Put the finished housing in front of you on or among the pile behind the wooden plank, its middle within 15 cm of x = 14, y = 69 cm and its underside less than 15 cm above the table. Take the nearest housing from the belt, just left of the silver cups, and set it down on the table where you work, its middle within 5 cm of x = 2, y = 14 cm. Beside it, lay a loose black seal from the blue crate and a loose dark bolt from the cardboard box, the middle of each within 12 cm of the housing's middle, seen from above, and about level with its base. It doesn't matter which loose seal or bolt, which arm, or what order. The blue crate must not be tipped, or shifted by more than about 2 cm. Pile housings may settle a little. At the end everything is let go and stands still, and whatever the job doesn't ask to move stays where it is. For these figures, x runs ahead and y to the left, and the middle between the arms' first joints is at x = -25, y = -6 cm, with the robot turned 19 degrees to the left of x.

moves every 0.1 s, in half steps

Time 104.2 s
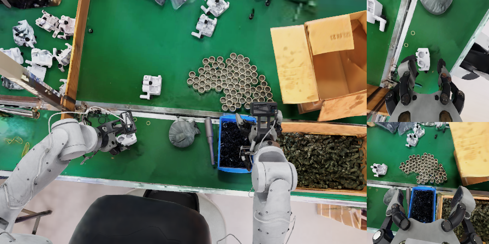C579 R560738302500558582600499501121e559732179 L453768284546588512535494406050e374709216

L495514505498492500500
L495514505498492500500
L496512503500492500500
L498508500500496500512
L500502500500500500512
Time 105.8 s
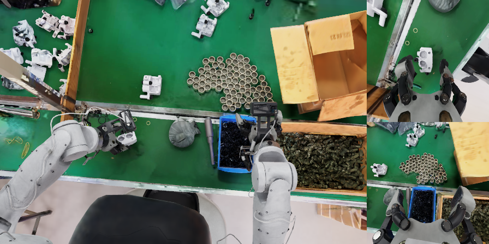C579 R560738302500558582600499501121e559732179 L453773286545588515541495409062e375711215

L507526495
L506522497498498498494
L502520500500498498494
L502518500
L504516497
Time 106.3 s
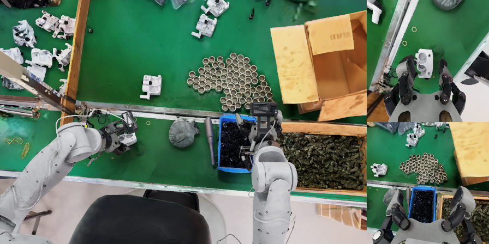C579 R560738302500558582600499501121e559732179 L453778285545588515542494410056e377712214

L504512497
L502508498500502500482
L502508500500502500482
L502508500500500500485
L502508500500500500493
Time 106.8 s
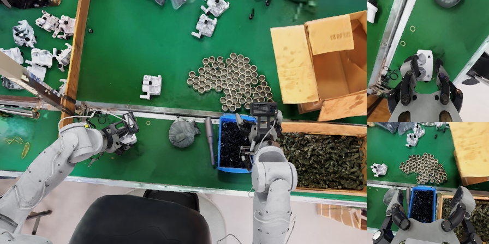C579 R560738302500558582600499501121e559732179 L454780285545588515542494409037e377713214

L502504500500500500462
L502502500500500500465
L500500502500500500479
L500500502500500500485
L500500502500500500485
L500500500500500500485
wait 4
L498482502
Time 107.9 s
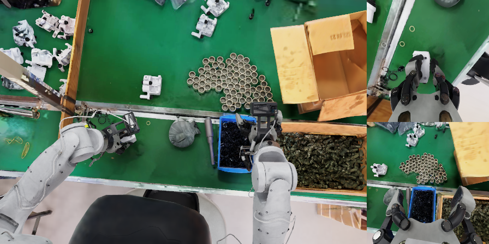C579 R560738302500558582600499501121e559732179 L454780285545588514542494409016e378713215

L498466502
L498450513
L497444517
L496440523
L497440525
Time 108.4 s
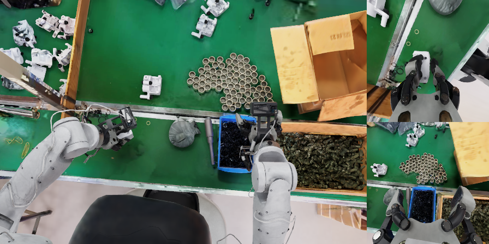C579 R560738302500558582600499501121e559732179 L453769287545588514542493409016e376711217

L497462519
L500484510
L500496502
L502496500
L502496500
L502496500
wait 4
L491494526506486497490
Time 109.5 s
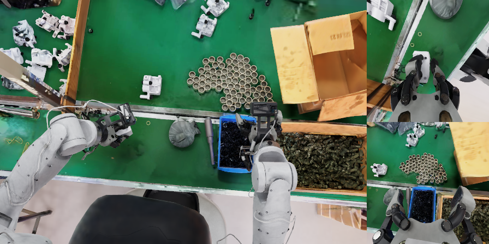C579 R560738302500558582600499501121e559732179 L452766290545588516543494410016e375710218

L483488548509474494490
L479488559511468494490
L479488559511466494490
L477488559513464493490
L477488559513464493490
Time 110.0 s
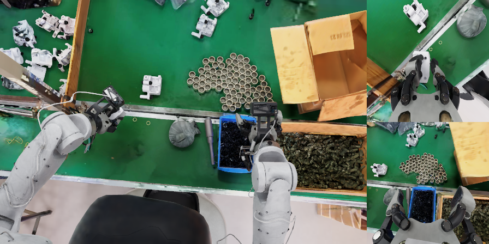C579 R560738302500558582600499501121e559732179 L447762306541583539568501426016e377713216

L478490557511466494490
L481488559511466494490
L479488559513464493490
L479486559513464493490
L474488558511466494490
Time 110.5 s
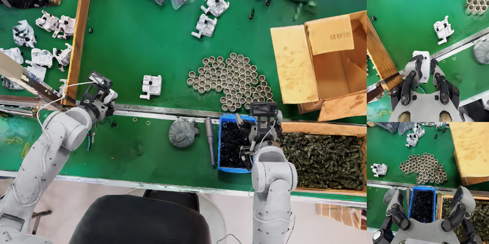C579 R560738302500558582600499501121e559732179 L441759321529575559588503452016e383717215

L474488558511466496490
L469488559511464496490
L470488557509464496490
L464488556510464498490
L464488556510464498490
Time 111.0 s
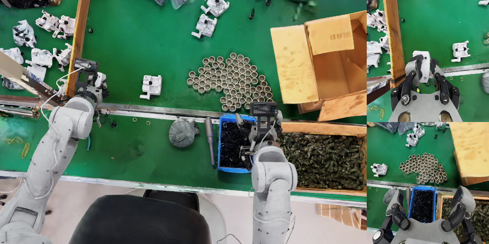C579 R560738302500558582600499501121e559732179 L431755335509569572599504483016e391721219

L459492553508464498490
L457492551506464501490
L450492548504464501490
L452492546502466502490
L447494543501466504490
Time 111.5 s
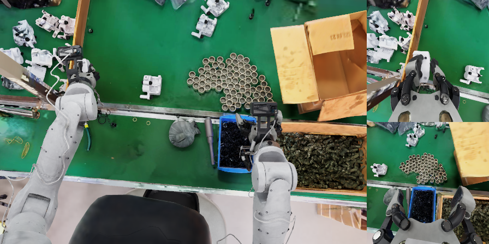C579 R560738302500558582600499501121e559732179 L418754347484566574598506516016e399722228

L444494539501468504490
L441498534499468504490
L439498530497468507490
L439498530495470507490
L438498528495470507490
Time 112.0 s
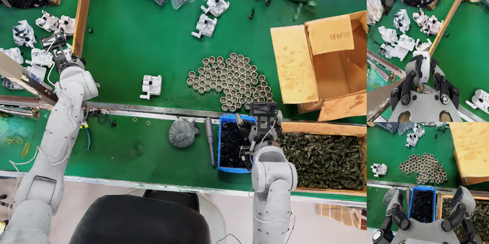C579 R560738302500558582600499501121e559732179 L402753355460566564589511544016e404719239

L438498526495470507490
L438498526495470507490e542480549
L438498526495470507490e549476552
L441504523494470503490
L464500515496482503490
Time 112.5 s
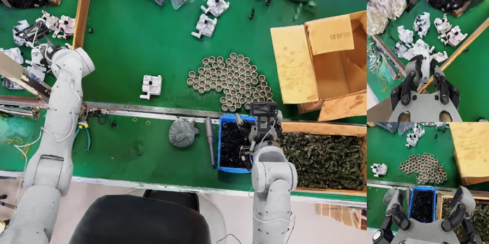C579 R560738302500558582600499501121e559732179 L386753360442566548574518564016e412713252

L470506514496486503490
L468518512496486503490e535478532
L468520512496486503490e537476532
L485526507498492500490
L493524503
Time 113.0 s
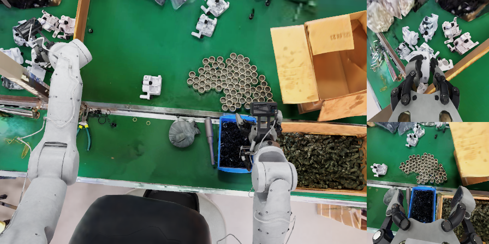C579 R560738302500558582600499501121e559732179 L380757363437565541568521571016e418708258

L496522501
L498518500
L498514502
L500514502e519498503
L500514502e521498504
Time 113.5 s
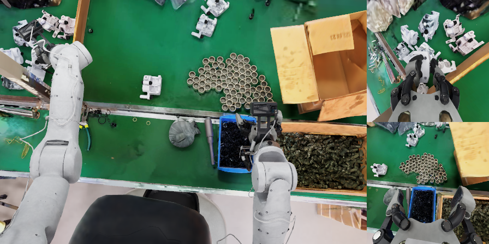C579 R560738302500558582600499501121e559732179 L378761363436565541567521571016e419707259

L502518500
L500510500
hold
hold
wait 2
L500504502
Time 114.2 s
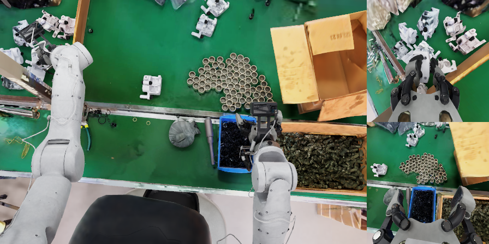C579 R560738302500558582600499501121e559732179 L378763363436565541567521571016e421706260

L500510500
L502514500
L502514500
L500514500
L500514500
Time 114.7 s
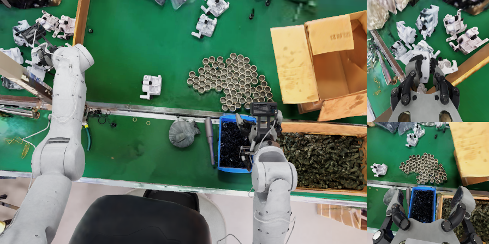C579 R560738302500558582600499501121e559732179 L378766363436565541567521571016e421705261

L502514498
L502512500
L500500500
L500500500500500500490
hold
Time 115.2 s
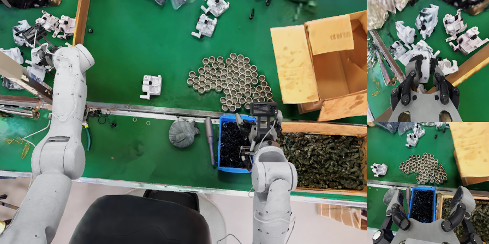C579 R560738302500558582600499501121e559732179 L378767364436565542567521571016e422704261

hold
hold
hold
L500502500500500500540
L500502500500500500540
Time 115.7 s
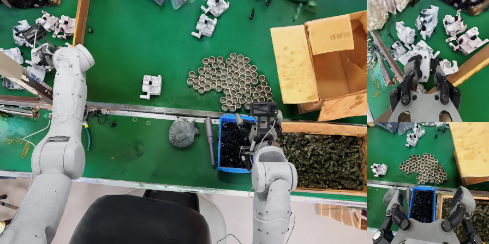C579 R560738302500558582600499501121e559732179 L378766364436564542567521571032e422704261

L500502498500500500532
L500502498500500500513
hold
hold
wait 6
L511470496
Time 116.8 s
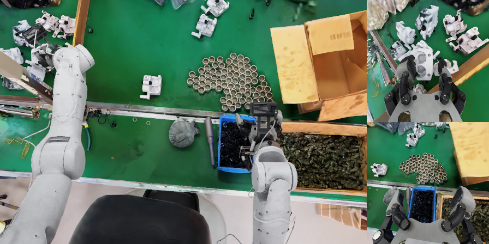C579 R560738302500558582600499501121e559732179 L378766363436565541567521571054e421705260

L524438489
L544432494504508497500
L556446495503516495500
L566474494505526493500
L570490495507530493500e517542448
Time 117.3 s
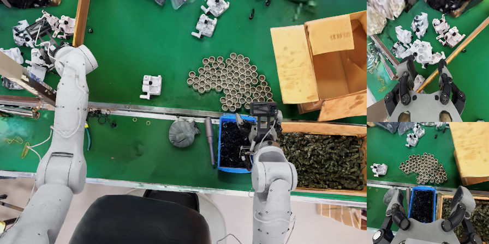C579 R560738302500558582600499501121e559732179 L391754362445566551577517562055e421714251

L573504488504532491500e517538448
L573506488504532489500
L569502489504532491500
L573502490504532491500
L573504488502530491530
